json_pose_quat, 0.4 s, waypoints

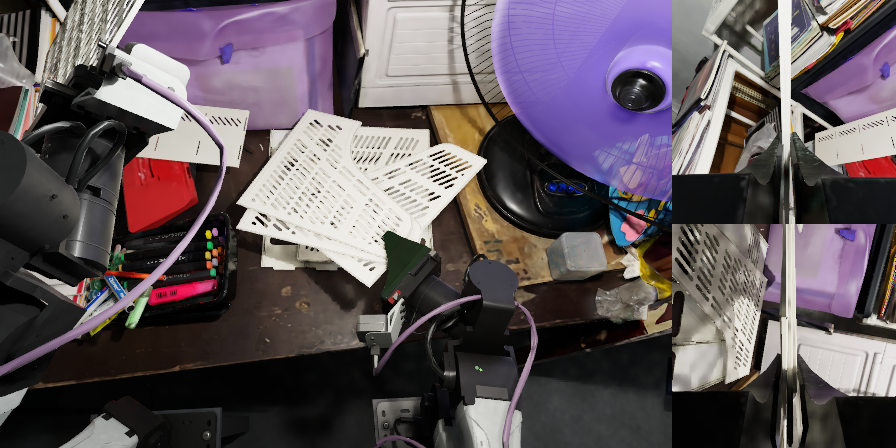R 257 -156 168, 67 69 -28, 24 16 96, 9. L 327 153 476, 100 0 -1, -1 -70 -71, 5. Camera 29 -64 821, 37 -2 -93, -5 -100 0
{"right": {"position": [0.257, -0.156, 0.168], "rotation": [0.210, 0.324, 0.731, 0.562], "gripper": 0.009}, "left": {"position": [0.327, 0.153, 0.476], "rotation": [0.271, -0.656, 0.274, -0.649], "gripper": 0.005}}

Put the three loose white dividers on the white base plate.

{"right": {"position": [0.265, -0.156, 0.153], "rotation": [0.194, 0.305, 0.739, 0.568], "gripper": 0.000}, "left": {"rotation": [0.272, -0.656, 0.275, -0.648], "gripper": 0.000}}
